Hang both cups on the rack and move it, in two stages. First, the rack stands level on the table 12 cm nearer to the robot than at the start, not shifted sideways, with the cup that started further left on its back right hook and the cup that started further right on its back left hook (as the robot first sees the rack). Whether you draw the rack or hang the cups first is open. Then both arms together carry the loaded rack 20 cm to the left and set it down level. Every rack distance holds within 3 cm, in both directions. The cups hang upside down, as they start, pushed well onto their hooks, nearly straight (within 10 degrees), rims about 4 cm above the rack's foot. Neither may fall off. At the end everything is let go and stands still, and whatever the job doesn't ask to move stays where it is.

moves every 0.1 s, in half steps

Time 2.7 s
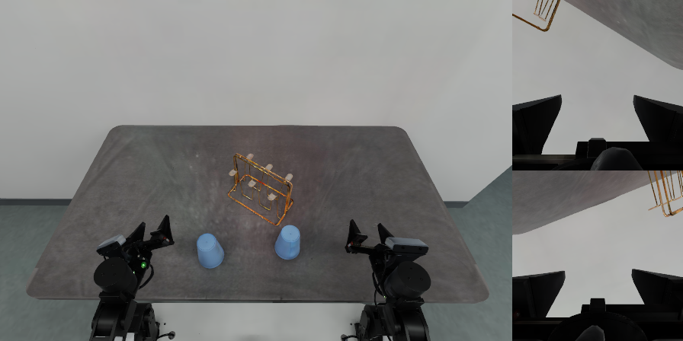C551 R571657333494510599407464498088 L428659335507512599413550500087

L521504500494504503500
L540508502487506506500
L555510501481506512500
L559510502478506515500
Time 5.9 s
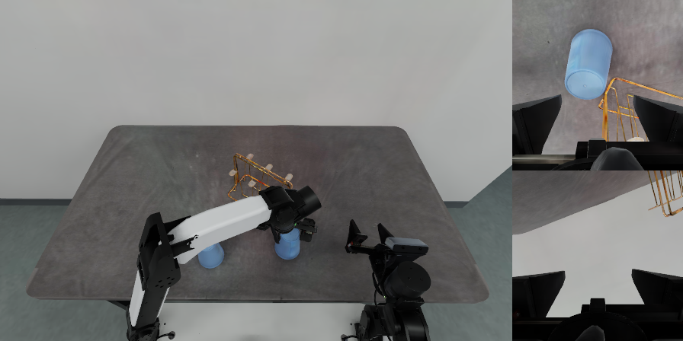C551 R571657333494510599407464498088 L519676334511595530403503526087

L511512497492504509500
L511512497493504508500
L510512499493504508500
L510514499493504508500
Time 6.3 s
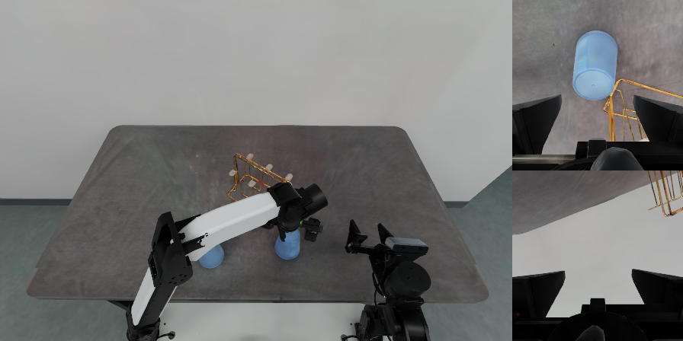C551 R571657333494510599407464498088 L522676334510596526404502528087

L511514497493504508500
L505512499495502509500
L499512497498500508500
L497510498499500506500
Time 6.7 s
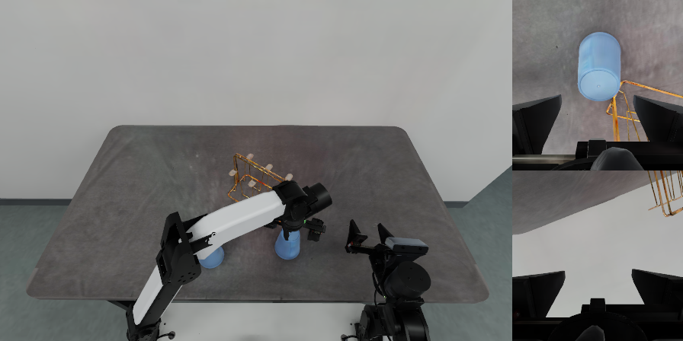C551 R571657333494510599407464498088 L524677334508597524404501529087

L496510500
L496510500
L497510501
L497510501
L496510500
L496510500
L497510501
L497510501
L496510500
L496510500
L497510501
L497510501
L497510501
L497518501
L496526500
L496538500502500504500
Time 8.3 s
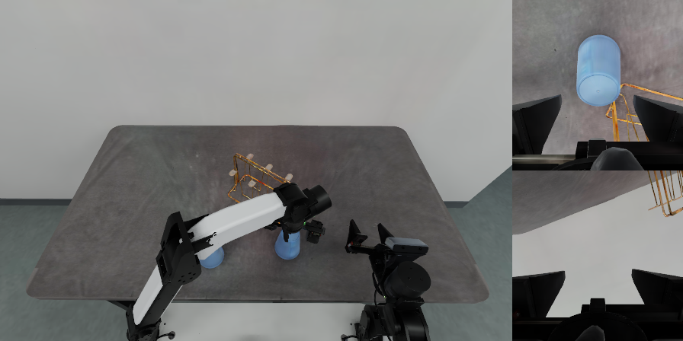C551 R571657333494510599407464498088 L523679333507597523404500529087

L500542500
L502536501
L501530503
L498518503503500502460
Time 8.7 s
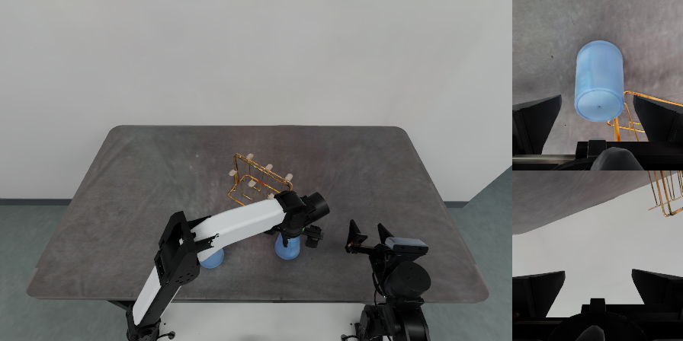C551 R571657333494510599407464498088 L524685333508597524404501529081

L498510503503500502460
L498504503503500502460
L498506503502500504460
L496506502502500504460
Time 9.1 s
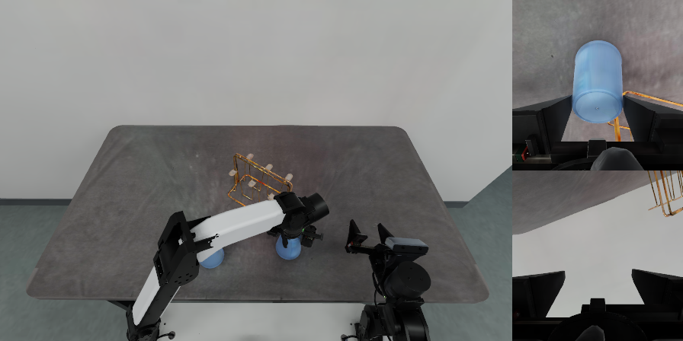C551 R571657333494510599407464498088 L524686333508597524404501529061

L495506504502500504460
L490486501
L485466498502502504490
L466450506502504504490
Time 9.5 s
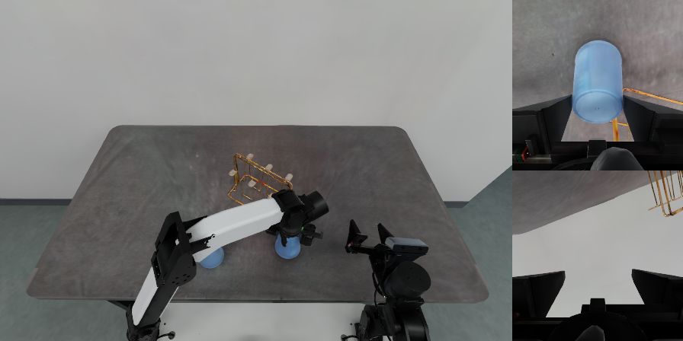C551 R571657333494510599407464498088 L522681332509596525405501530061

L450448515502506504490
L452464519502504504490
L447478525501504505490
L440486528501506505490
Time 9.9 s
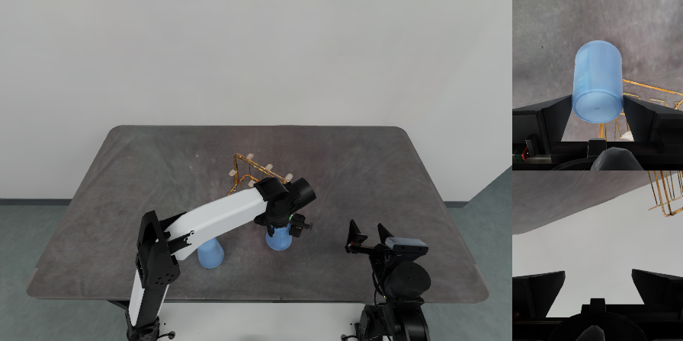C551 R571657333494510599407464498088 L515674335510596526405501532061

L432482534502506504490
R487500506496502500461 L435480536502506504490
R475498511491506499461 L438480536503506502490
R476494514491512499474 L436482535502506504490
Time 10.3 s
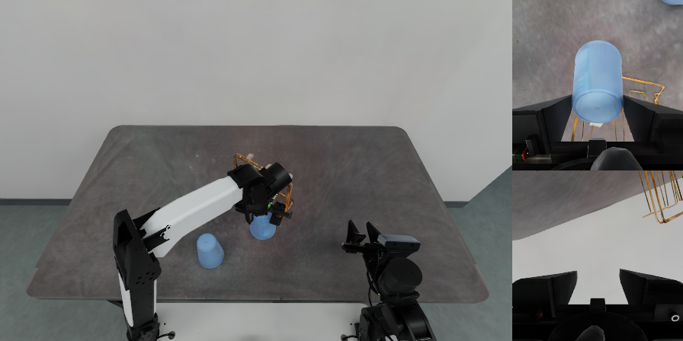C551 R567658334492514599407465497056 L502669342510596527406500534061

R470490520489518498493 L433480535502506504490
R457490526485518498500 L434480534502508504490
R452488528482520499500 L434482534501508503490
R452488528484522500500 L434482534501508503490
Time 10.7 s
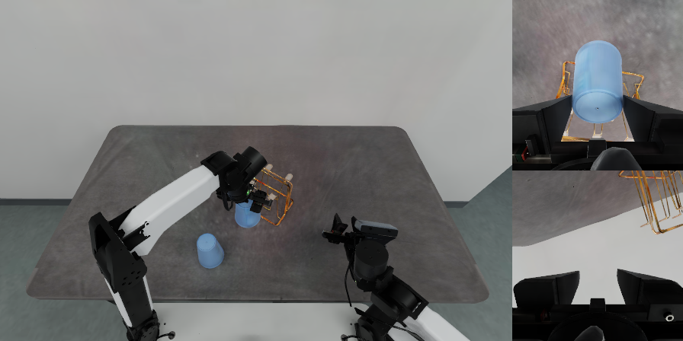C551 R558658338500525597405468508050 L490664349511595529407500537061

R449490528482522499500 L434482534501506503490
R447494527480520498500 L435480532501506503490
R446498526480520498500 L436480530501508503490
R446504526479518497500 L437478533503508502490
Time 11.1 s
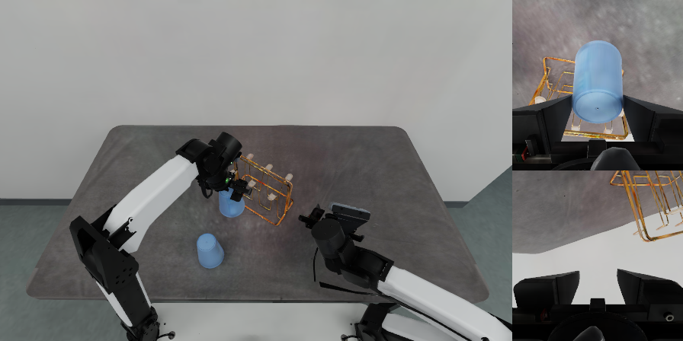C551 R545656344512538592407473523050 L476659356512594531408498539061

R447506525479518497500 L437478533502508501490
R447510525479518497500 L437476533502508501490
R448516523480518495500 L437476533501508503490
R448520523478518494500 L438478531501508503490
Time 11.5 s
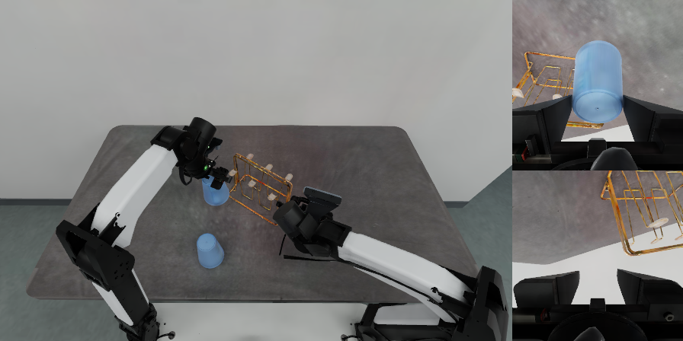C551 R535658349520549585409477534050 L464654363512594533409497542061

R445520524478518494500 L439482534500508500490
R443524523478518494500 L439482534500508500490
R447526520478516494500 L442482533500508500490
R447528520476516493500 L457486538500510496490
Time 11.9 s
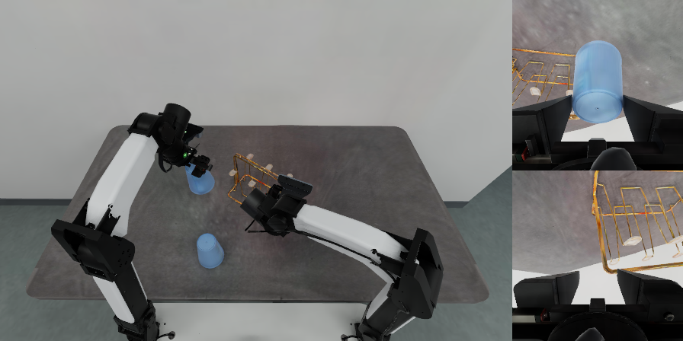C551 R521662355530561574413486547050 L451649371514593535410497544061

R443526523476516493500 L472490544502510489490
R451526518477514491500 L483494541502510489490
R461524512480512491500 L505498551504512481490
R468520512482510492500 L523502564506514473490
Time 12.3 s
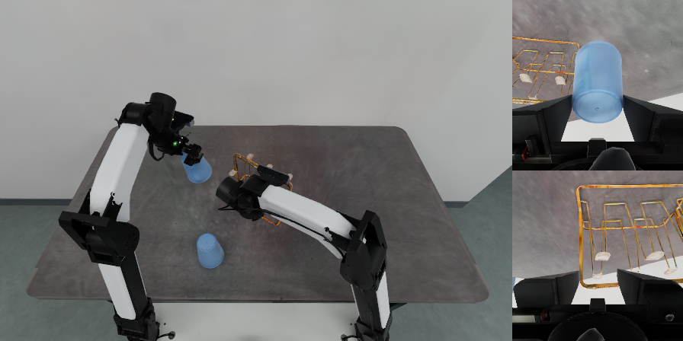C551 R510666360537568563417493555050 L449647380524590537413503549061

R480518507486508492500 L526504554505510475490
R496512500492504493500 L524502546504510477490
R505508496496502495500 L523500543505508480490
R504504498 L522504543504508481490
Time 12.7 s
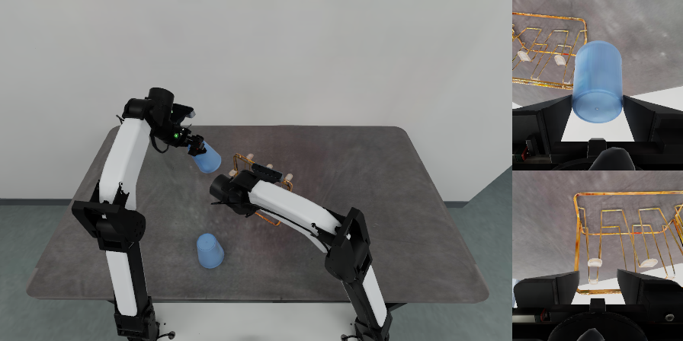C551 R508668360539570559418496558050 L452646389538584538417513554061

R504504498 L518504536503508483490
R505504499 L515502527503506488490
R505504499 L511504520502504489490
R504504498 L512504519501504491490
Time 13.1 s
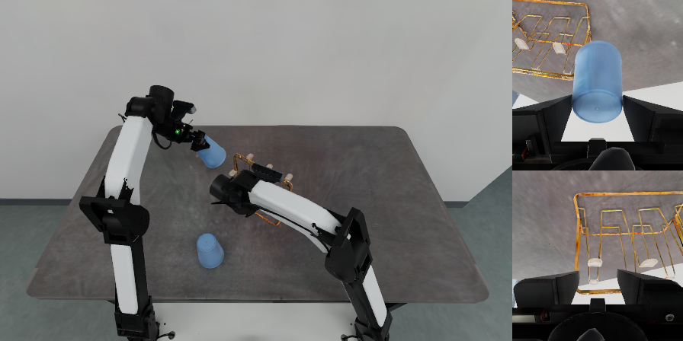C551 R508667360539571559418496558050 L455646394544581539419517556061

R504504498 L511504520501504491490
R505504499499500495500 L509506517501504491490
R505504499499500495500 L508506514499504490490
R504504500499500495500 L509504517501504491490
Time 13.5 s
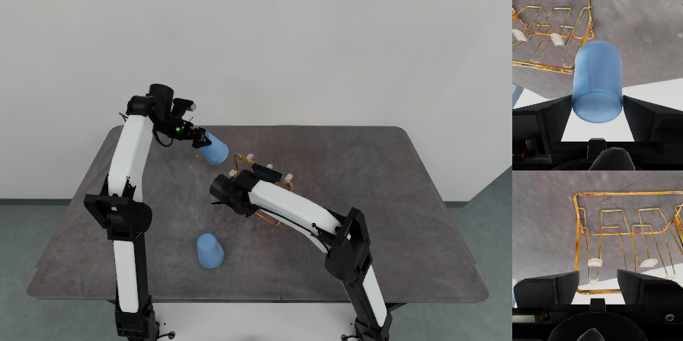C551 R508667360539571559418496558050 L456646396548578540420519557061

R504506500499500495500 L507508511499504495490
R505506499499500495500 L506508506
R505504499 L503508502
R504504500499500495500 L504508500
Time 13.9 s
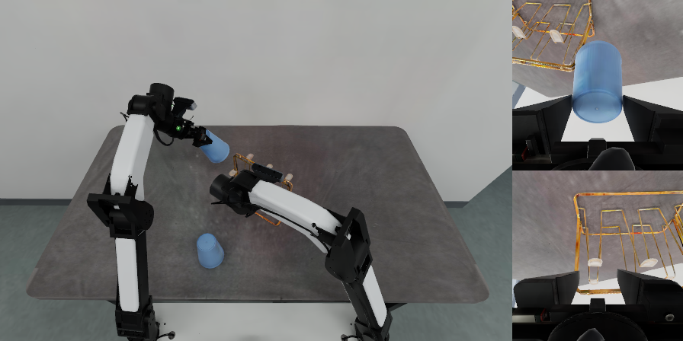C551 R508667360539571559418496558050 L456646398549578540421520558061

R504506500499500495500 L504508500
R505506499499500495500 L503508502
R505504499499500495500 L504508500
R504504500499500495500 L504508500
R504506500499500495500 L503508502
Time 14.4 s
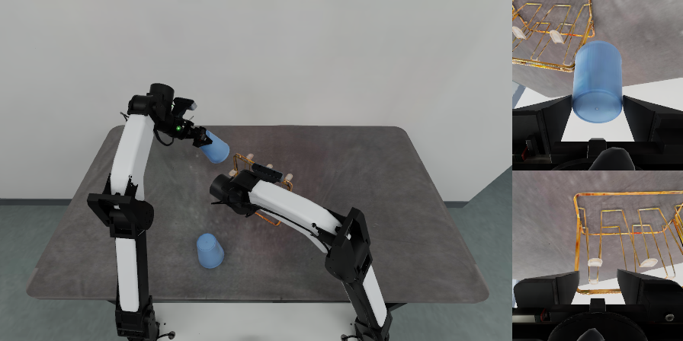C551 R508667360539571559418496558050 L456646397549578539421520558061

R505506499499500495500 L503506502
R504506498499500495500 L504508500
R504506500499500495500 L504508500
R504506500499500495500 L503508502
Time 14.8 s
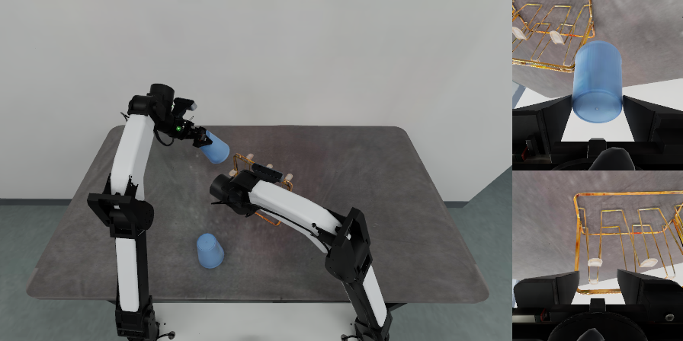C551 R508667360539571559418496558050 L456646397549578539421521558061

R504506500499500495500 L503504502
R505506499499500495500 L503504502
R505506499499500495500 L503506502
R503504499 L503508502
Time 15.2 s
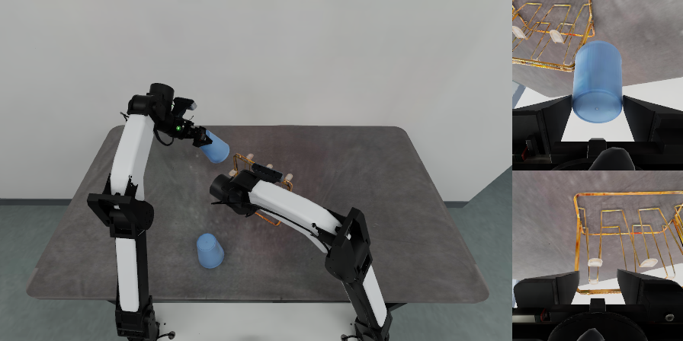C551 R508667360539571559418496558050 L456646397549578539421520558061

R504504500 L503508502
R504504500 L503506502
R504504500 L503506502
R503504499 L503508502
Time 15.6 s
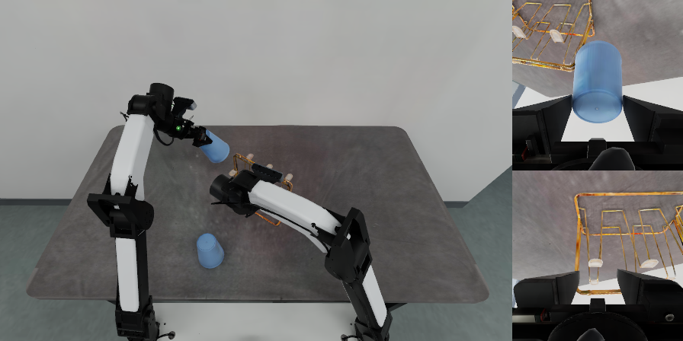C551 R508668360539571559418497558050 L456646398549578539421520558061

R503504499 L503508502
R504504500 L503510502
R509510505 L504508500
R510516510 L504508500
R513522517 L503508502
R519526523 L503506502
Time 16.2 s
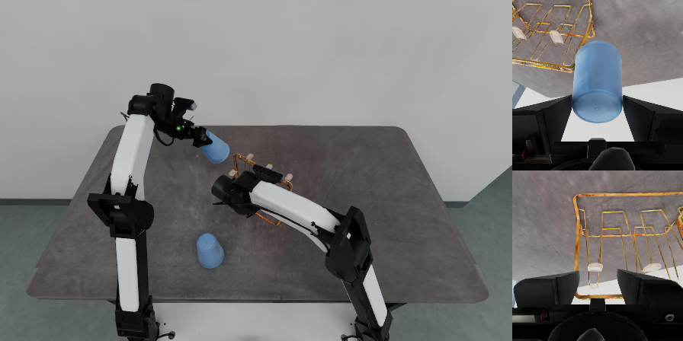C551 R509670362539571559419497558050 L456646397549578539421521558061

R518526522 L503506502
R513520517 L504506500
R508512509499500497460 L503506502
R505506503499500497460 L503504502
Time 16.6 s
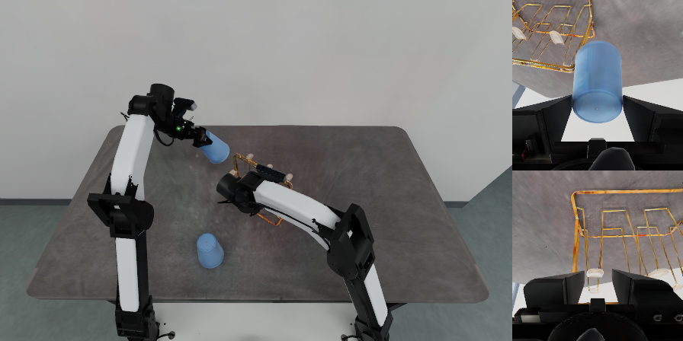C551 R511673364539570559419497558029 L456646397549578539421521558061

R504504500498500496465 L503504502
R503504502498500496480 L504508500
R503504502499500497479 L503508502
R503504502499500497479 L503506502
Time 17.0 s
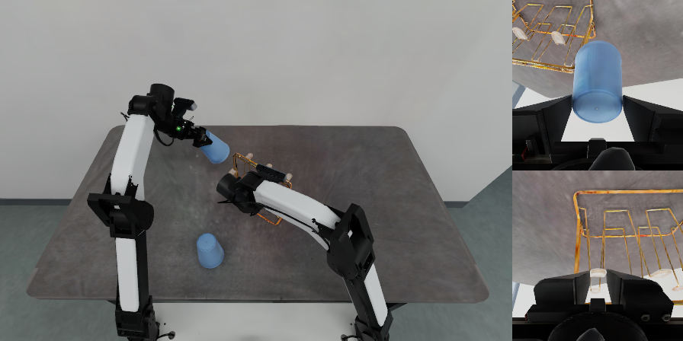C551 R511673364539570559419497558022 L456646397549578539421521558061

R503504488 L503504502
R503504474 L503506502
R505504455 L503506502
R502504441 L502506501
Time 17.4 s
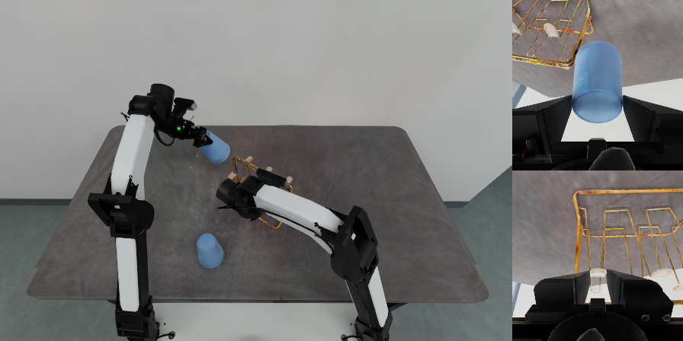C551 R511673359539570559418497558022 L457646398550578539422521559061

R503504430
R504502429
R505504427
R506504430
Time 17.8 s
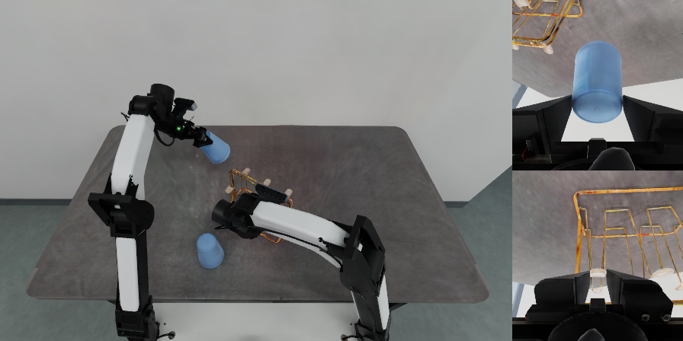C551 R511673347539570559418497557022 L457646398550577538422521559061

R505504436
R506504441
R507504451
R507504460
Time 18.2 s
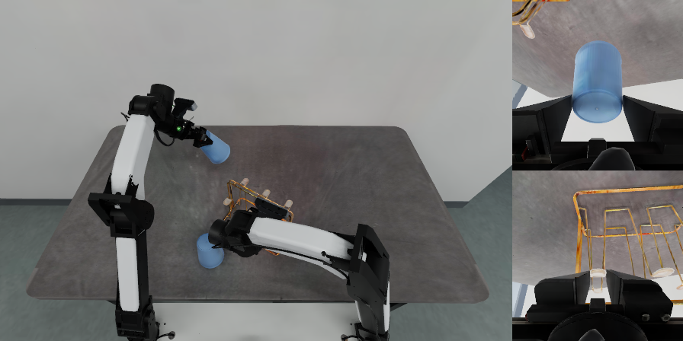C551 R510673336539570560418497557021 L457647398550577538422522559061

R508504479498502496528
R508504491498502496528
R507504495498502496523
R508502498499500495505
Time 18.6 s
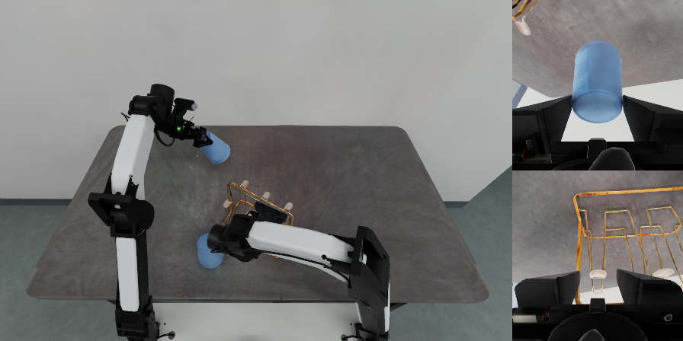C551 R510674334539571559418496558048 L457647398550578538422522559061

R508502498
R508502498
R506502497
R506502497 L519500490498500499490
R508502498 L536500482496500500490
R502492492 L558494471493500500490
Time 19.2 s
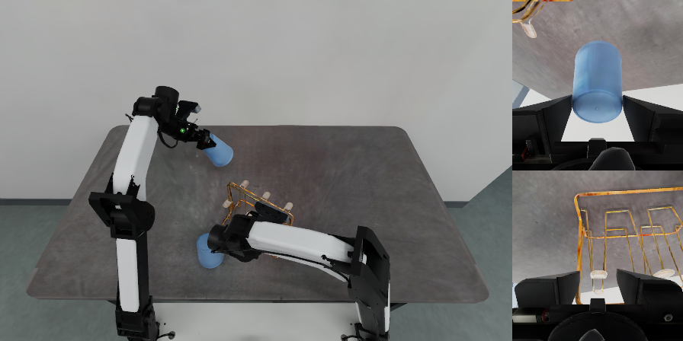C551 R510674334539570559418497558048 L461648395551578536423523559061

R496482484498500496500 L566492466492498502490
R496482484 L552496470492496502490
R491478476495500501540 L550498469491496504490
R485476470493500508540 L548498468491496504490
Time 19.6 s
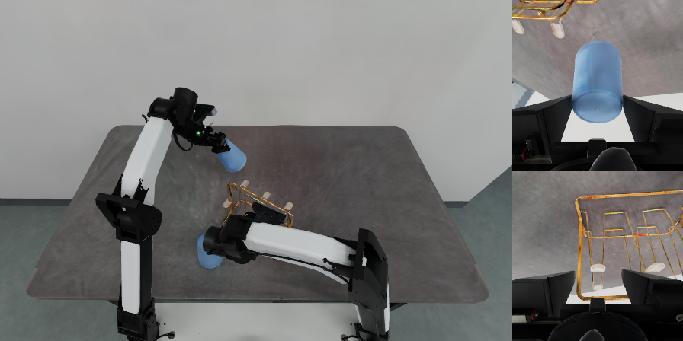C551 R508670330537572558418495557071 L473648389550581531423526558061

R486476471493500508527 L546498469491498504490
R488482472491500511507 L537498468491496504490
R490486473491500511500 L525498473491496504490
R490488478491500511500 L521500475493496505490
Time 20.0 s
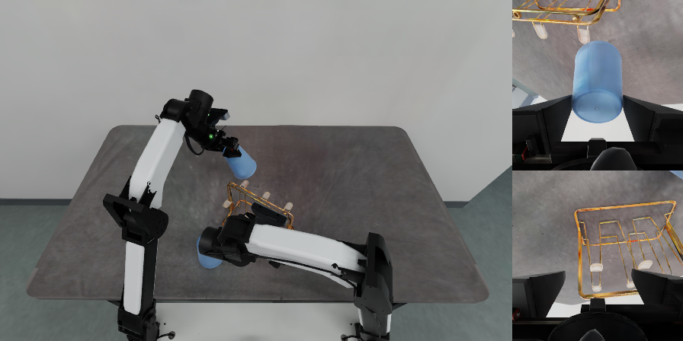C551 R504666326530577556418491557087 L480648384549583526423528557061

R492490482492500509500 L519498479493496505490
R495492485493500508500 L513500485495496504490
R495494488496500507500 L508500486495498504490
R494494490497500505500 L506500490
